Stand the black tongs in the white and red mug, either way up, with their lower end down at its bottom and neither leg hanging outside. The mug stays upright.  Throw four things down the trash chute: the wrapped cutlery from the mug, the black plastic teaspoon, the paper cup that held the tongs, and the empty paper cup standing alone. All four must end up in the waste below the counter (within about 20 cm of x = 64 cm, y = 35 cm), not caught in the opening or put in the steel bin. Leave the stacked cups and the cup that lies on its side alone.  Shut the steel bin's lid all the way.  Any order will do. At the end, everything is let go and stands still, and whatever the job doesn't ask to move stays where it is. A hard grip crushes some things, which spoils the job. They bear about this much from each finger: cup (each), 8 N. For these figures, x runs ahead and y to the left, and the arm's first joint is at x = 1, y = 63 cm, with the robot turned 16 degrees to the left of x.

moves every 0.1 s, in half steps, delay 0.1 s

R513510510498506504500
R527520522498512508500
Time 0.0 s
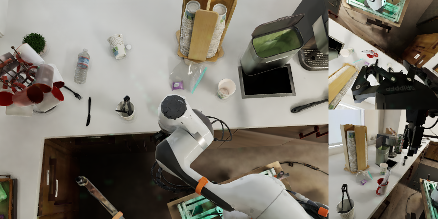C574 R499779305500600500418500443084e583712219

R560546547496524518500
R588566567495536526500
R613584583491546533500
R627592588491550538500
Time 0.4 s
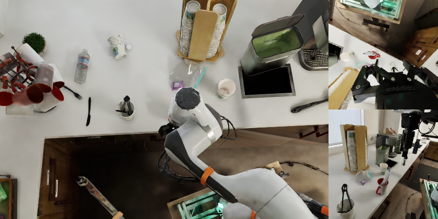C574 R507786313493600497412493454084e585712219

R631596589492552540500
R629596588494552541500
R621598587494548537500
R614600586495544535500
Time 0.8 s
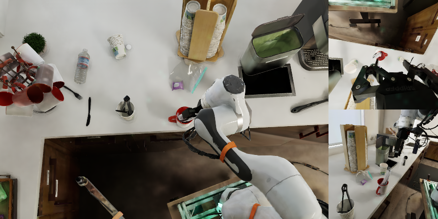C574 R527801327473596497406473481084e586712220

R576614575495536529500
R541626563495530524500
R503616541495520515500
R481598527498512508500
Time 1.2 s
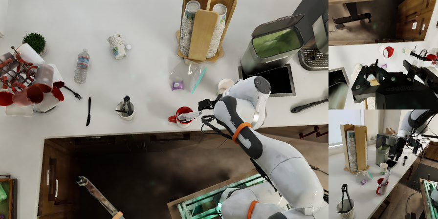C574 R539817338459591501409459501084e585710228

R477560516500504504500
R484528510
R494506508
R498496508
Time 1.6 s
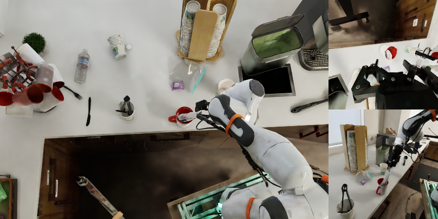C574 R537828339458591500410458505084e583709237

R498492508
R497494505
R498494504
R497496501
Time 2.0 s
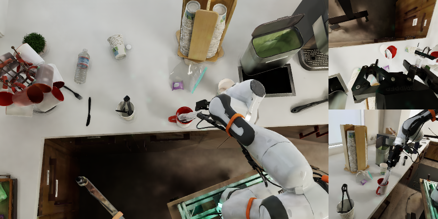C574 R537828340456590502410456504084e583709238

R497496501
hold
hold
hold
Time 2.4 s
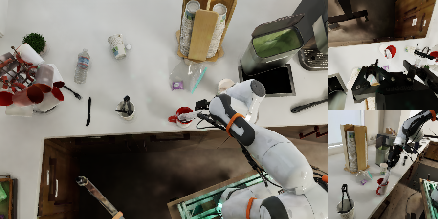C574 R537827340456590502410456504084e583709238

hold
hold
R484534501500502500460
R467568505500502500460
R462588502498500499460
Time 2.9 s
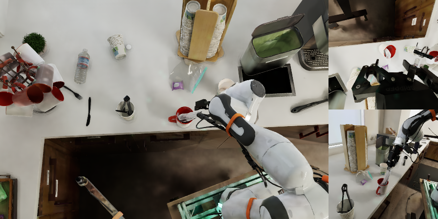C574 R535828341455589503411455504078e582709239

R466600502495498496460
R481572502496498494460
R494542504498498495460
R498512508499500497460
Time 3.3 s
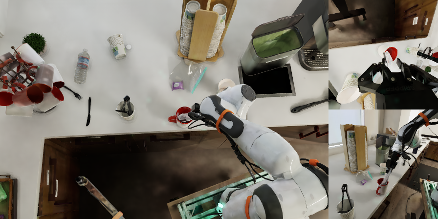C574 R530838340455589502411455504040e579709247

R500496509501500498465
R501494507500500500474
R501498503500500500483
R502500501498500499488
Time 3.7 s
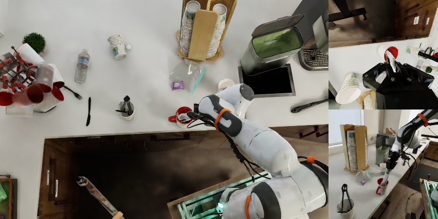C574 R530839341456590502410456504012e578709248

R502500501498500499488
R506476501498500499488
R511454501
R522402499
R531358495
R544326492499500497490
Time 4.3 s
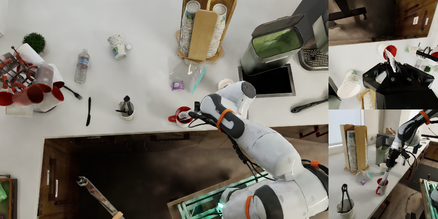C574 R531830343456590502410455503012e581709242

R554312488
R588350501503498493490
R618396517507496490490
R651452539509494486490
